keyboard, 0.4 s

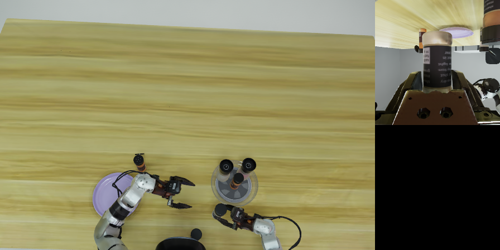R 134 1059 173, -86 34 38, -41 -1 -91, 37. L 27 968 212, 92 36 -15, 15 2 99, 65. Camera 1218, 2 90 44, 100 -2 0

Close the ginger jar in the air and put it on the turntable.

R> d1 f7 w7 e5 x37 L> a43 f14 w9 q8
